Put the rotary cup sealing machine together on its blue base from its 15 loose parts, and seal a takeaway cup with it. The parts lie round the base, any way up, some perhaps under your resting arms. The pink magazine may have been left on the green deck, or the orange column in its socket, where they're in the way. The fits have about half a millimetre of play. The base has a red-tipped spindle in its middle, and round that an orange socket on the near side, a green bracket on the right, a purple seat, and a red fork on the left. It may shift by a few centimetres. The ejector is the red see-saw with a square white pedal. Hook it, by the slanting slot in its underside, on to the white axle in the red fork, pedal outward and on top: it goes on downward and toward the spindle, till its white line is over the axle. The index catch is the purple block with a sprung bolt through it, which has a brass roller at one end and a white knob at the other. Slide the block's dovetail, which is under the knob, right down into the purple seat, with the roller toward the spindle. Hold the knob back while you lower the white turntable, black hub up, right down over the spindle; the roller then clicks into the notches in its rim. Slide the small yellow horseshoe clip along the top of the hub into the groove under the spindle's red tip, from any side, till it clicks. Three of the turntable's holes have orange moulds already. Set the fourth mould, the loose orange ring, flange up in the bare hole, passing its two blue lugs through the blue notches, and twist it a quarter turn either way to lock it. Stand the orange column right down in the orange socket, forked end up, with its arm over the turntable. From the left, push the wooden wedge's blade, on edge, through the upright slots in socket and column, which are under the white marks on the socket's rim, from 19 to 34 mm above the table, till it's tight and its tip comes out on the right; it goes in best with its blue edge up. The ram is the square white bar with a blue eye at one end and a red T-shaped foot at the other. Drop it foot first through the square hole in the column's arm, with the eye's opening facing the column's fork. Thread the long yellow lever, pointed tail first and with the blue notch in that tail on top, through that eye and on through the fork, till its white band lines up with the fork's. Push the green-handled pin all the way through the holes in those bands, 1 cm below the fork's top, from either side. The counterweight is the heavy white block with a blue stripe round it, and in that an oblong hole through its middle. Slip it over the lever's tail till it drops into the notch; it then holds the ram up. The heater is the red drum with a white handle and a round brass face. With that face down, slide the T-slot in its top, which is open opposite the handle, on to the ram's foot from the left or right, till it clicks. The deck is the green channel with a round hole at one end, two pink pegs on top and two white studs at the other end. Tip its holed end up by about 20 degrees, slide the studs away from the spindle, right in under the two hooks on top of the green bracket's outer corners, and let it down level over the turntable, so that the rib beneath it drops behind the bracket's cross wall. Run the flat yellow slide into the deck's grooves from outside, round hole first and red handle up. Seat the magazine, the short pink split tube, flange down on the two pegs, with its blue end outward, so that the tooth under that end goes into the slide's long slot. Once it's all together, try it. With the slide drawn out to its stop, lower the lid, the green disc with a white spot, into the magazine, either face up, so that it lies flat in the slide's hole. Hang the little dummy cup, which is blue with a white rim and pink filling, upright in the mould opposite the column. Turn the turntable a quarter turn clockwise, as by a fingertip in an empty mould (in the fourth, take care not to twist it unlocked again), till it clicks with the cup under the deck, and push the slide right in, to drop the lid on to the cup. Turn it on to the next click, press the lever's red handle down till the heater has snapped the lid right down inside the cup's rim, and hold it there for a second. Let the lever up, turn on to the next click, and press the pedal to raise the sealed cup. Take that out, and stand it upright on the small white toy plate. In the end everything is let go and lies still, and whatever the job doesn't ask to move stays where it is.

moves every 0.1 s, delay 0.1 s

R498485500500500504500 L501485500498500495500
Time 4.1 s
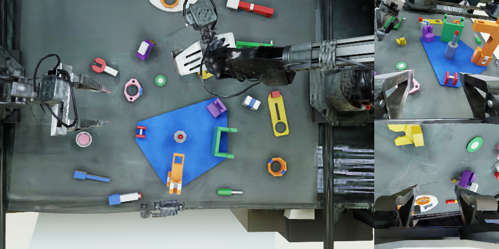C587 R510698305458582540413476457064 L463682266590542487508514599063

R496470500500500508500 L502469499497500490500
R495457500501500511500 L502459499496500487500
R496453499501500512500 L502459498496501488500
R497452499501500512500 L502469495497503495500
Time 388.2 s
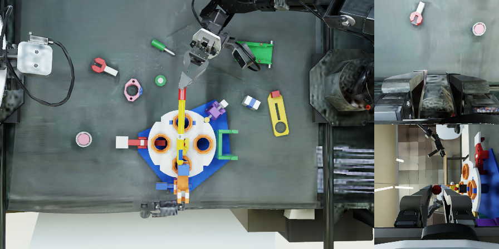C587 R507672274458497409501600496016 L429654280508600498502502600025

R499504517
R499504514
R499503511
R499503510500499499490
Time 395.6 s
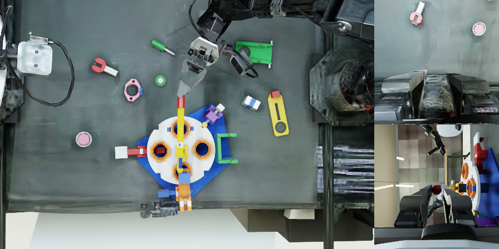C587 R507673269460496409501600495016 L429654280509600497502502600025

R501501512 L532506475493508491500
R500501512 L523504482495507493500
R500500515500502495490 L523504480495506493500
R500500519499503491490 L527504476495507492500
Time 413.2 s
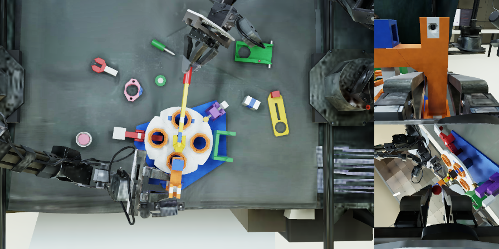C587 R510673282457523413560580492016 L503689220598501482518500598024

R500498489 L502500505
R500498491 L501500504
R501498493 L501500504
R501498495 L501500504
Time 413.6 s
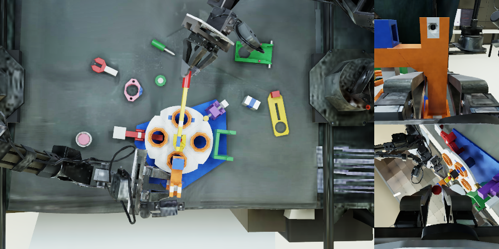C587 R509673280457523413560580491016 L504689220598501483517500599024

R501499496 L501500504
R501498495 L501500504
R501498496 L501500504
R502498496 L501500503
R501498496
R501498495
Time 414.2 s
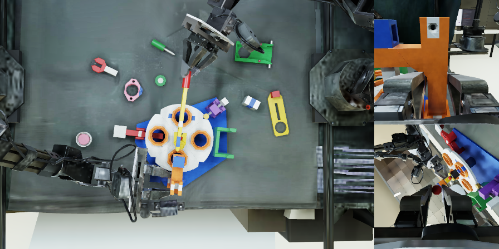C587 R509673280457523413560580491016 L504689221599501484516500599024

R501498496 L499500498
R501498495 L499500498
R501498495 L499500498
R501499497 L499500498
L499500498
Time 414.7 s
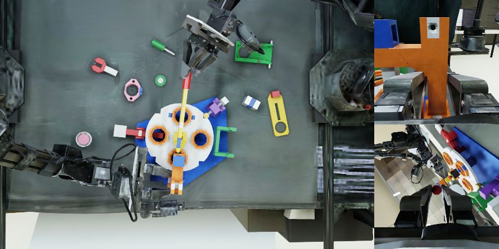C587 R509673279457523413560580492016 L504689222599501484516500599024

L499500498
L499500498
L499500498
R500500505 L499500498
R501500510500499500490 L499500498
R500501513 L499500498
R499502514501499500490 L499500498
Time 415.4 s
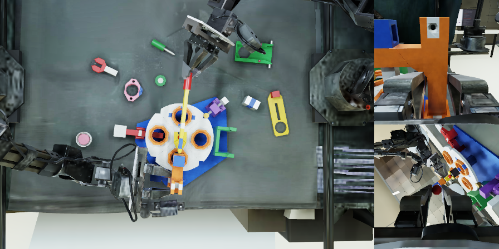C587 R510672280458523412559580492016 L504689222599501484516500599024

R498502513
R499502511500499499490 L499499498
R498501506 L499500498
R499502501
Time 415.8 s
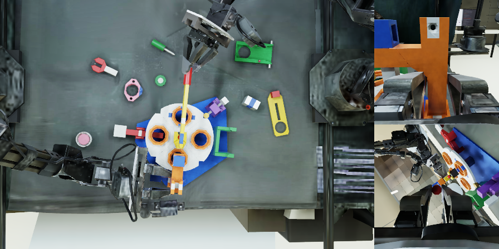C587 R510672282459523412559581494016 L504689222599501484516500599024

R498501498 L499500498
R499502497 L499500498
R499501498 L499500498
hold
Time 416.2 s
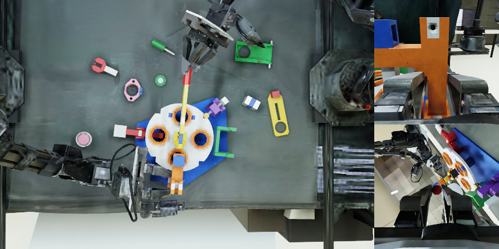C587 R509673282459523412559581494016 L504689222599501484516500599024

hold
hold
hold
hold
hold
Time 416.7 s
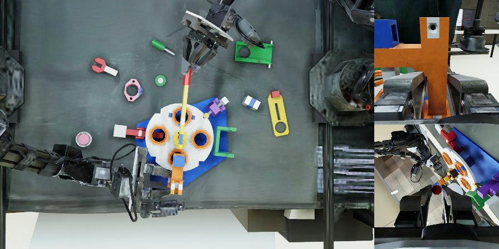C587 R509673282459523412559580494016 L504689221599501484516500599024

hold
R500500498
R499499496
R499499495
R499499494
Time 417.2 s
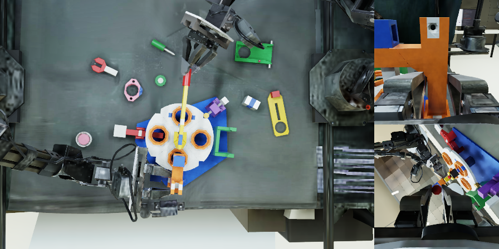C587 R509673281459523412560580493016 L504689221599501484516500599024

R499499494
R499499494
R499498494
R500498495
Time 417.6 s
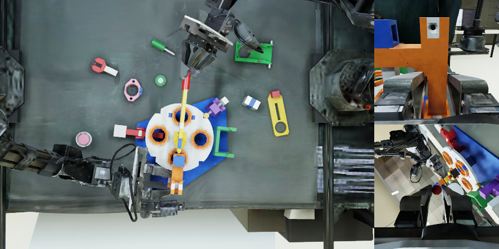C587 R509673279459523412560580493016 L504689221599501484516500599024

R499498493
R499499492
R499499492
R499500493
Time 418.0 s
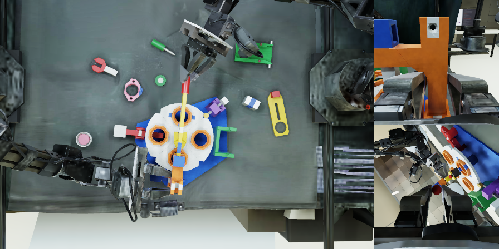C587 R509673277459523412560580493016 L504689221599501484516500599024

R499499493
R499499492
R498498491
R498498493
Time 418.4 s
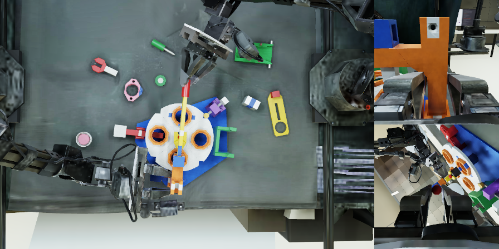C587 R509673275459524412560579493016 L504689221599501484516499599024

R499498494
R499499494
R499499494
R499499494
R499499494
R499499494
R499499494
R500499495
R500499495
R500499495
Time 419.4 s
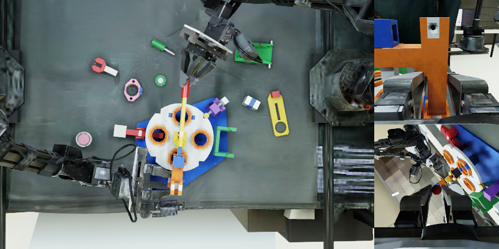C587 R508673275458524412560580493016 L504689221599501484516499599024

R500499495
R500499495
R500499495
R500499492
R499499490
R499499488
R499498487500499501490
R500499487
R500498488
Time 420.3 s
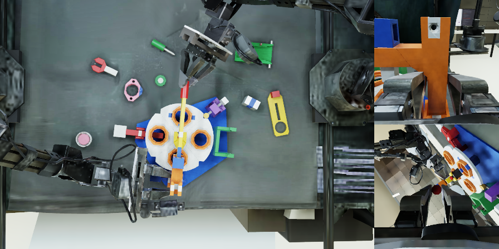C587 R508673274456524413560580492016 L504689221599501484516499599024

R500498489499497501490
R501498488499497501490
R501498488499497501490
R501499488499497500490
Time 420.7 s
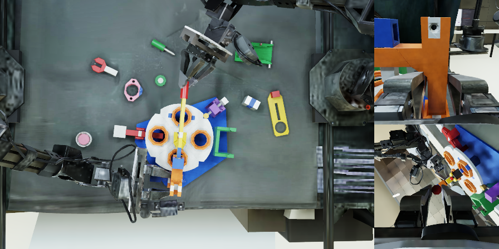C587 R508673274456524413559580492016 L504689221599501484516499599024

R501499489499497500490
R501498489499497500490
R501499488499497500490
R501499489499497500490
R501499489499497500490
R501499489499497500490
R501499489499497500490
R502499492499497500490
R502499496499497500490
R502499496499497498490
R502499496499497496490
R503499496498497494490
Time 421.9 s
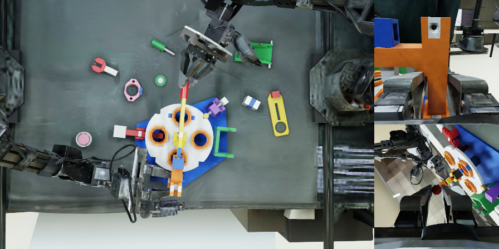C587 R508673274456524413560580491016 L504689221599501484516499599024

R503499496499497493490
R502499496499497494490
R502499497500497497490
R501499499
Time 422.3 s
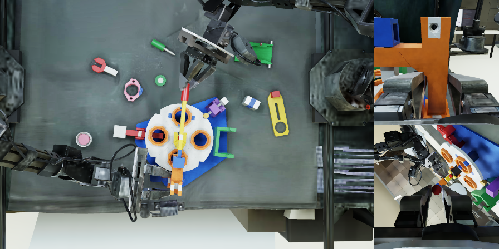C587 R508673272460525412566575491016 L504689221599501484516501599024

R500499502
R500499501
R500499499
R500499498
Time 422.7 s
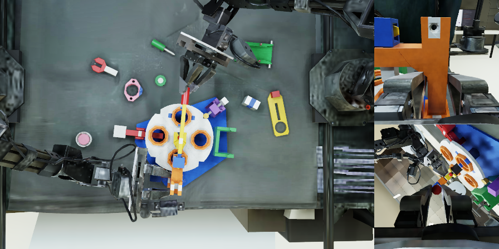C587 R508673271461525412566575491016 L504689221599501484516501599024

R500500498
R500501499
R500501499
R501501502
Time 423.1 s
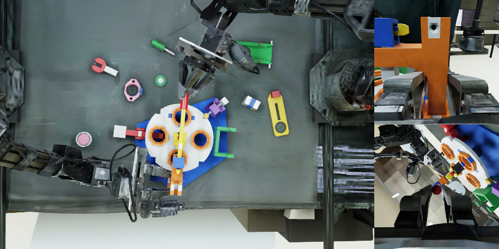C587 R508672268461525411566575492016 L504689221599501484516500599024

R501501504
R501501505
R501501506
R501500506
R501500506
R501500506
R501501506
R501501506
R501500506
R501501506
R501500506
R501500506
R501501506
R501500506
R501500506
R501501506
R501501506
R500499504
R500499502
R500498501
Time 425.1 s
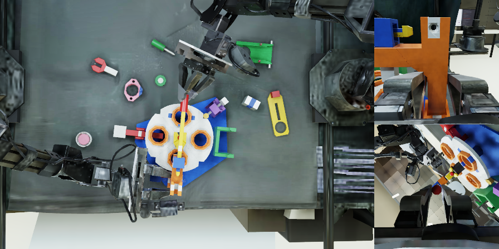C587 R508672267461525411566575493016 L504689221599501484516500599024

R500497500499501500490
R500496499
R500496498
R499497498
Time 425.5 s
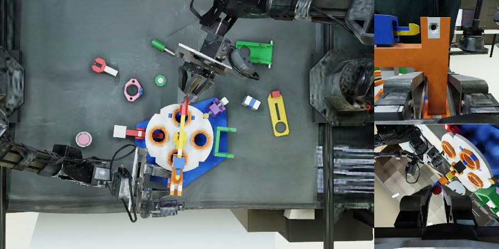C587 R507672265461525411566575492016 L504689221599501484516500599024

R499498496
R499498499
R500498500
R499498500
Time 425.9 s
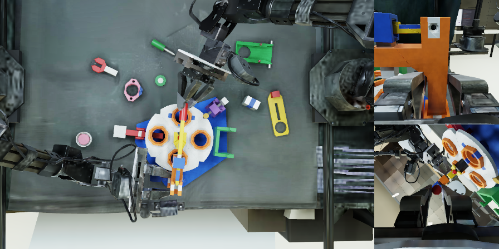C587 R507671262461525411566575492016 L504689221599501484516500599024

R500499499
R499499497
R499500495
R499500494
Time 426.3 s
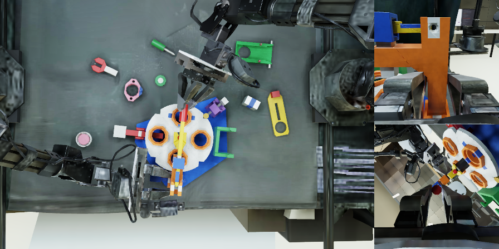C587 R507671261460525412566575492016 L504689221599501484516499599024

R499500494
R499500495
R500500496
R500499495
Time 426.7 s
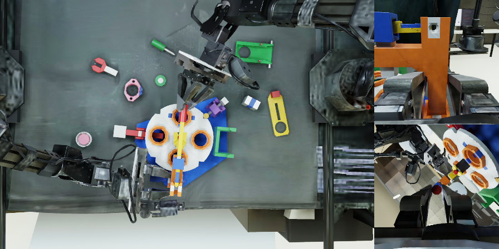C587 R507671261459525412566575491016 L504689221599501484516499599024

R500500496
R500499496
R500500496
R500500496
R500500496
R500500496
R500500496
R500499496
R500500496
R499500490
R499499484
R499499479
R499498474
R499498469
R500498465498497500490 L500500502
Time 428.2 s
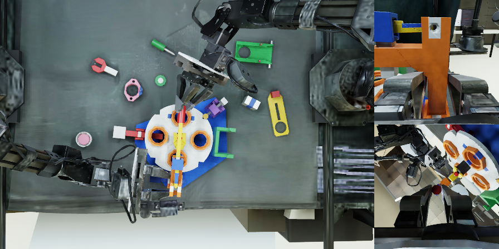C587 R506672260457526414566575489016 L504689220599501483517500599024

R501497464499496501490 L501500504
R502497464499496501490 L503499507
R502497473499496501490 L503500506
R501500493 L502499506503498499490
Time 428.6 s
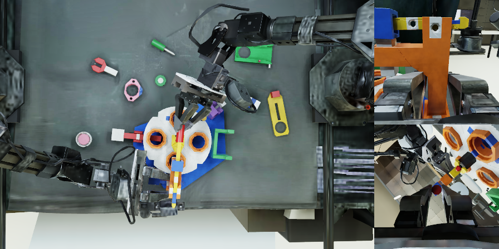C587 R505671250459524412566574490016 L503689220598501482518502598024

R501499495 L502499506503498499490
R501500495 L502499506503499499490
R500501494 L502500506503499500490
R500500493 L502499505503499499490
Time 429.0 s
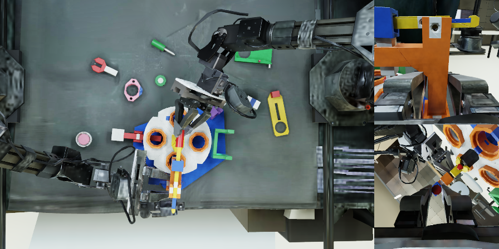C587 R505671247459524412566574490016 L503689220598501483517502598024

R500500495 L502499505503499499490
L502499505503499499490
L502499505503499499490
R501501502 L502499505503499499490
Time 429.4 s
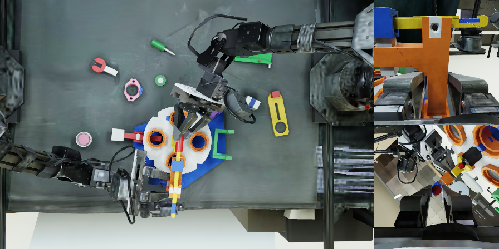C587 R505671245459524412566575490016 L503689220598501483517502598024

R501500503 L502499505503499499490
R501500504 L502499505503499499490
R501501504 L502499505503499499490
R501501504 L502500505
R501501504 L502500504
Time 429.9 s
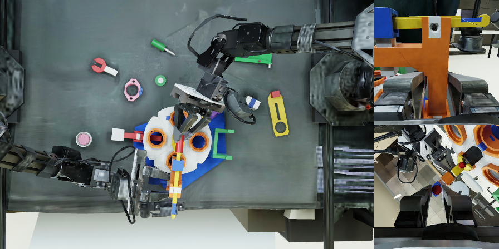C587 R505671245459524412566575490016 L504689220599501483517501599024

R501501504 L501500503
R501501504 L501500503
R501501505 L501500503
R500501505 L501500503
R501501504 L501499503
R501501504 L500500502
R500500505 L500500502
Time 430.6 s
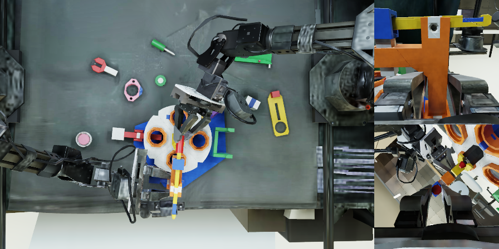C587 R505671245460524412566575490016 L504689220599501483517500599024

R500500504
R500501505
R500501504
R500501505
R500500505
R500501504
R500501504
R500501504
R500501504
R500501504
R500501504
R500501505 L500500500500500500521
R499500505 L500499500500500500521
R499501504 L500500498499500501517
R499501503 L497500491
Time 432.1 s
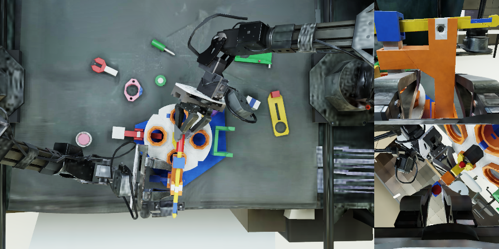C587 R505671245460524412566575490016 L505688223599500486514498599043

R498501504 L496501490499502501500
R499500503 L496501490
R499501503 L496501490498503501500
R499501503 L496501490498503501500
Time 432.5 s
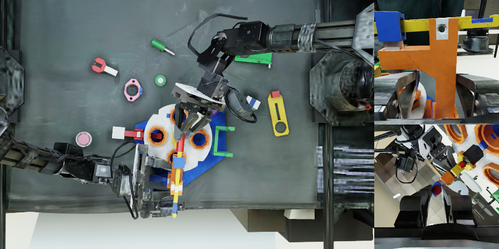C587 R505671245460524412566575490016 L505688224599500486514498599045

R498500504 L496501490498502501500
R499501503 L496501489498503501500
R499501503 L496501490498502501500
R499501503 L496501490498502501500
R498501504 L496502490498502502500
R499501503 L497501490498502501500
R499501503 L496501490498503501500
R498501503 L497501490498502501500
R499501503 L496501489498503501500
R499501503 L496502490498502502500
R499501503 L496502490498502502500
R499501503 L496501489498503501500
R499501503 L496501490498502501500
R499501503 L496501489498503501500
R498501503 L496502490498502502500
R499501503 L497501490498502501500
R499501503 L496501490498502501500
R499501503 L497501490498502501500
R499501503 L496501490498503501500
R499501503 L497501490498502501500
R499501503 L496501489498503501500
R498501503 L481501491498503501500
R499500502 L467502494498503501500
L469501491498503501500
R500501497 L469500487498504502500
R501501495 L467500487498504502500
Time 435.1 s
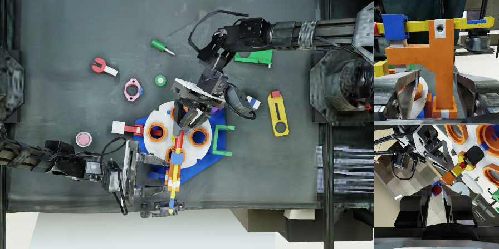C587 R505671247458524412565575489016 L499688226599499488512497599045

R501501495 L472493485498504501500
R501501495 L478486477497506501500
R501501495 L484469471497508501500
R500500495 L487457470498508501500
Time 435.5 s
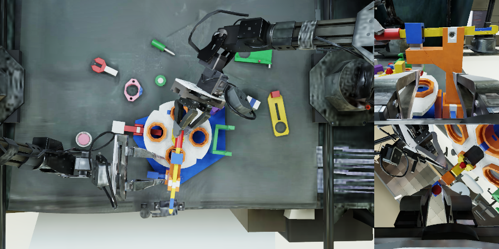C587 R505671247458524412565575489016 L494683230600499492508498600044

R501501495 L489447472498508502500
R501501495 L489444473498508502500
R501501495 L495446476498510504500
R501501495 L503450481498510505500
